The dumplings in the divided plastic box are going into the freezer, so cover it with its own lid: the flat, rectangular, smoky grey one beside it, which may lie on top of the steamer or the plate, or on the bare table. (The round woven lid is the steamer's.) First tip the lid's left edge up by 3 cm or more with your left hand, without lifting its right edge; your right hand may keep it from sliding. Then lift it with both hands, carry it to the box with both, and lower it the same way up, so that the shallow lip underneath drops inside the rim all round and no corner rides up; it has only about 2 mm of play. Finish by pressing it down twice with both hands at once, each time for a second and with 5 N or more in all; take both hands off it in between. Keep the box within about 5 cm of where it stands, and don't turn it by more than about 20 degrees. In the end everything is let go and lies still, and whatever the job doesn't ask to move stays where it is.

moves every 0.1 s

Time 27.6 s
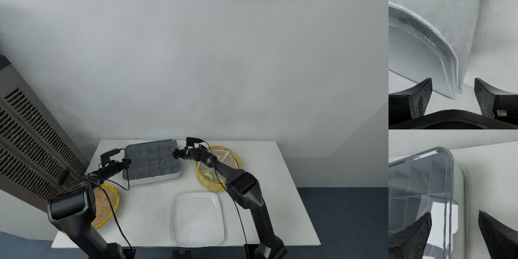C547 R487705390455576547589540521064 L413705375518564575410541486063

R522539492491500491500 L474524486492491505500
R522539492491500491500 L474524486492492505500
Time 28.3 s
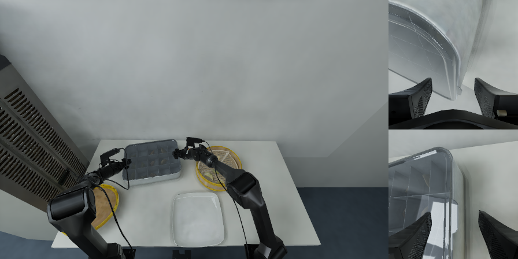C547 R487705390455576547589540520064 L413705374518565574411543484063

R505456509505502504500 L474474501502491502500
R504454509505502504500 L474469502503491502500
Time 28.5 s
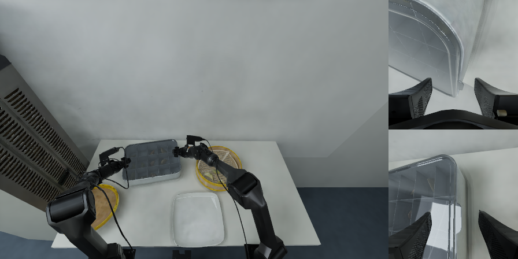C547 R487700391454574548589541521064 L413702374518565574411543484063

R505466506503501503500 L475477501502491503500
R506479505502501502500 L477486501502492503500
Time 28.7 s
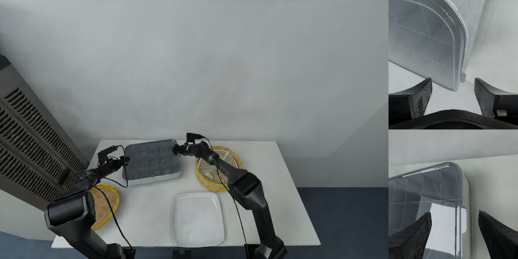C547 R486697391453574549588542521064 L413700374518564574411543483063

R505492505 L478497501502492503500
R504499505 L478505501502492503500
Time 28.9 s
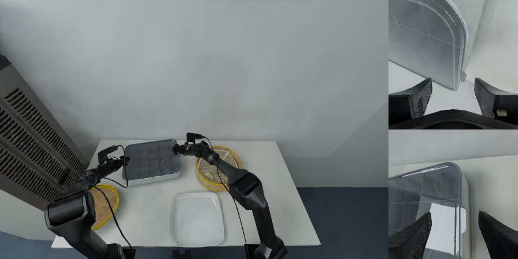C547 R486697391453574549588542521064 L412700375517564575411543484063

R505510503501501500500 L477514499500492503500
R506517502500501499500 L478522496498492503500
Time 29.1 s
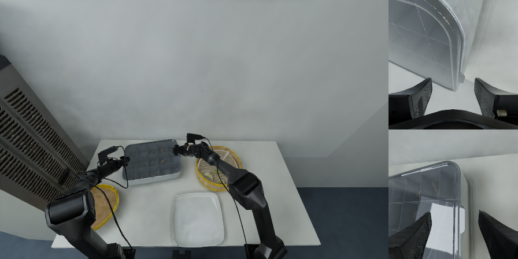C547 R487699391454574549589541521064 L412702375517563575411543484063

R506518502 L478521495497492503500
R506515501499501498500 L478517494496492503500
